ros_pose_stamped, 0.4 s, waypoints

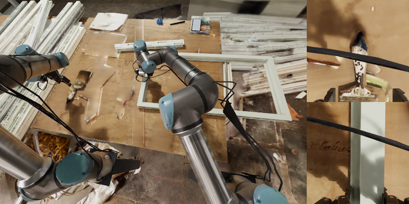R 658 226 21, 0 1 -100, -4 100 1, 44. L 470 780 114, 0 0 -100, 14 99 0, 87. Camera 73 8 859, 41 14 -90, 16 -98 -8
right_pose: {position: {x: 0.6582, y: 0.2264, z: 0.0213}, orientation: {x: -0.020, y: 1.000, z: 0.004, w: 0.002}}
right_gripper: {position: 0.0444}
left_pose: {position: {x: 0.4697, y: 0.7799, z: 0.1143}, orientation: {x: -0.071, y: -0.997, z: -0.001, w: 0.002}}
left_gripper: {position: 0.0868}

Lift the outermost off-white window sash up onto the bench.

right_pose: {position: {x: 0.6575, y: 0.2265, z: 0.0160}, orientation: {x: -0.019, y: 1.000, z: 0.005, w: 0.002}}
right_gripper: {position: 0.0044}
left_pose: {position: {x: 0.4698, y: 0.7800, z: 0.1144}, orientation: {x: -0.067, y: -0.998, z: -0.001, w: 0.003}}
left_gripper: {position: 0.0872}
